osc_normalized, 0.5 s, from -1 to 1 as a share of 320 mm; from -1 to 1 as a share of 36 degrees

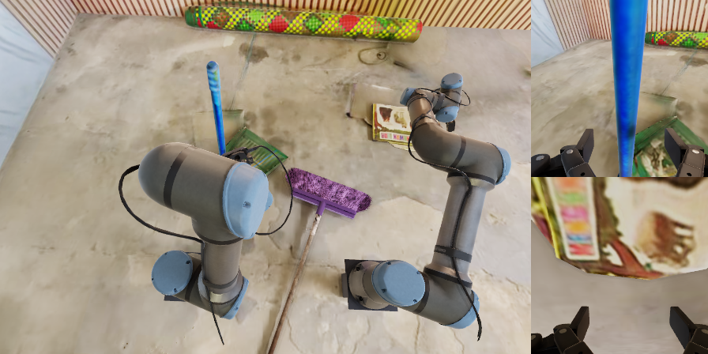R 768 -828 83, -4 -47 -88, 100 -8 -1, 88. L 426 219 317, 75 46 -47, 48 -87 -9, 79. Camera -43 51 1183, 40 2 -92, 4 -100 0

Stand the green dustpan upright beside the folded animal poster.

[0.000, 0.000, 0.000, 0.000, 0.000, 0.000, -1.00, 0.037, 0.021, 0.000, 0.000, 0.000, 0.000, -0.67]
